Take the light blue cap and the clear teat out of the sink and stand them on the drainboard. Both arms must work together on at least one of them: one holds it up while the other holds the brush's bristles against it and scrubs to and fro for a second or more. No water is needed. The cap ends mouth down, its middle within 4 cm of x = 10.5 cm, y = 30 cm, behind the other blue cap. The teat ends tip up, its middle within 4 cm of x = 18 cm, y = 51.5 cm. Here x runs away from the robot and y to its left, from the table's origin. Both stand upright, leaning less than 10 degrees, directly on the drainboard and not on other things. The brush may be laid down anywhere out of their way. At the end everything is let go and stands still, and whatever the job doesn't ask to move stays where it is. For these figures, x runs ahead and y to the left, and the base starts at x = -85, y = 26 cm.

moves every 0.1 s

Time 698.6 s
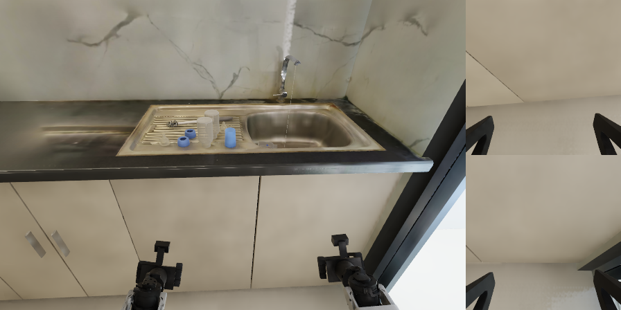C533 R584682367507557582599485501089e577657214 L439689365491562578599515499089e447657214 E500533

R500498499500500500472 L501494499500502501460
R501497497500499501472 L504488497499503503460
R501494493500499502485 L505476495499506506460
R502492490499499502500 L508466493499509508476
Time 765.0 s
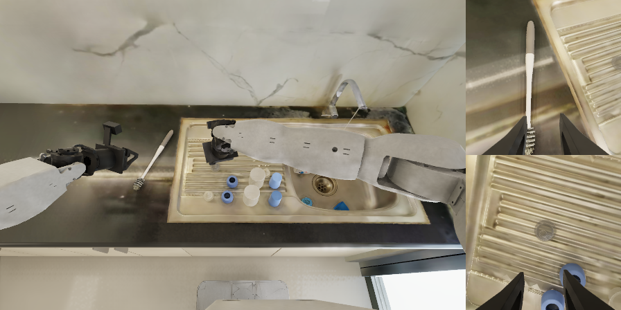C561 R488678347482596524596511527035e595603294 L419664344533577555592486464029e359578224 E500560

R537465479508503515500e572492475
R536466479508503515500e568491473
R529472485507503512500e553490478
R523478491505502509500e538490484
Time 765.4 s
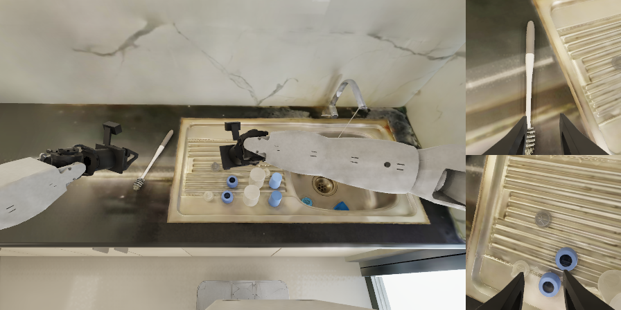C561 R498668340468589532593524526035e614601287 L419664344533577555592486464029e359578224 E500560

R514490497502501503500
R505497502
R498497501
R497497500
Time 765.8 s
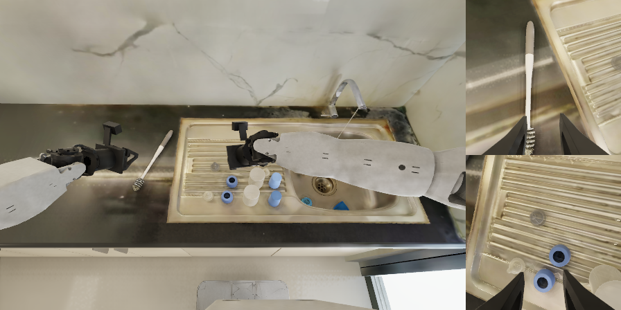C561 R501667340467588533593525526035e618600285 L419664344533577555592486464029e359578224 E500560

R498498500
R498498501
R499498501
R499498501
hold
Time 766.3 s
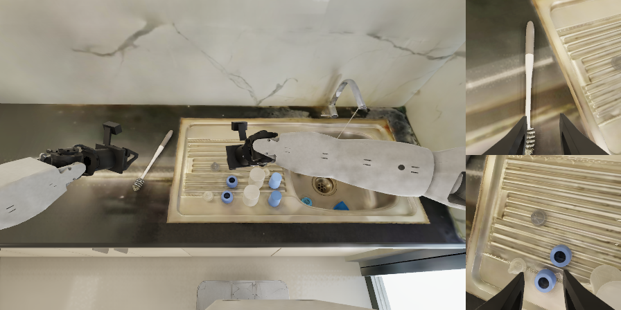C561 R500667340467588533593525526035e618600285 L419664344533577555592486464029e359578224 E500560

hold
hold
hold
hold
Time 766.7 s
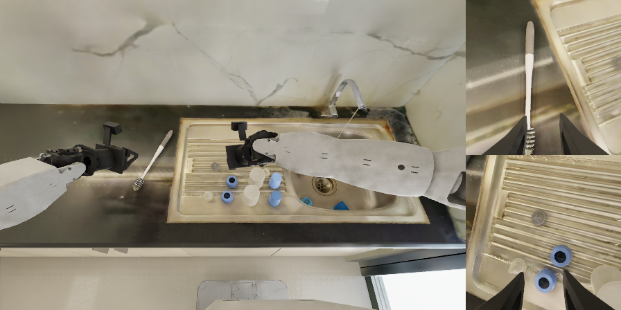C561 R500667340467588533593525526035e618600285 L419664344533577555592486464029e359578224 E500560

hold
hold
hold
hold
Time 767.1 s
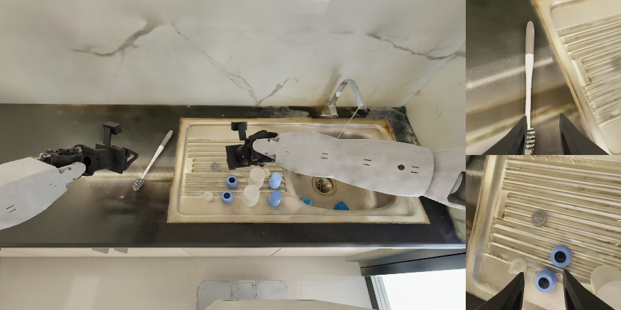C561 R500667340467588533593525526035e618600285 L419664344533577555592486464029e359578224 E500560

hold
hold
hold
hold
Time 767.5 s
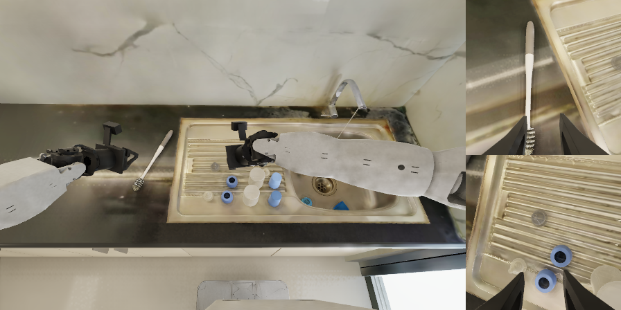C561 R500667340467588533593525526035e618600285 L419664344533577555592486464029e359578224 E500560

done
